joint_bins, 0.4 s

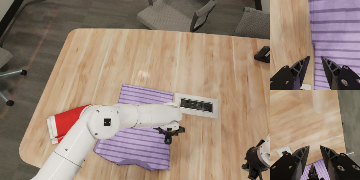R joints 83 -51 -118 -107 -124 -6 -52, 294 -439 236, 0 0 -100, -94 34 0, 33. L joints -2 -108 43 -56 -16 -18 -47, 404 -160 33, 1 -11 -99, -6 99 -11, 34. Camera 90 -53 1054, 45 10 -89, 21 -98 0

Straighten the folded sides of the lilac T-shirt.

128 128 128 128 128 128 128 106 140 131 117 134 143 129 122 93
